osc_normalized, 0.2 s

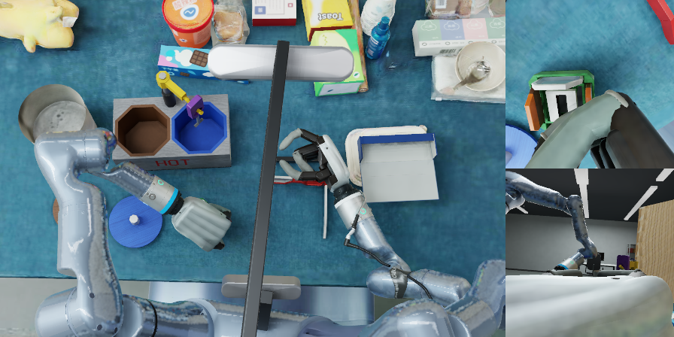R 353 -22 194, -10 94 34, 99 8 8, 20, tips -13 103 113, -28 124 134, -31 81 85, -49 78 81, -63 79 64. L 227 113 32, 2 2 -100, -61 -79 -3, 4, tips 13 102 108, 34 113 130, 29 80 71, 47 78 67, 63 84 55. Camera -44 -4 1356, 30 3 -95, 10 -99 0

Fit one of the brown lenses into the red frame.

[0.000, 0.000, 0.000, 0.000, 0.000, 0.000, 0.46, 0.000, 0.000, 0.000, 0.000, 0.000, 0.000, 0.000, 0.000, 0.000, 0.000, 0.000, 0.000, 0.000, 0.000, 0.000, 0.009, 0.000, 0.001, 0.001, -0.009, 0.004, 1.00, 0.000, 0.000, 0.000, 0.000, 0.000, 0.000, 0.000, 0.000, 0.000, 0.000, 0.000, 0.000, 0.000, 0.000, 0.000]
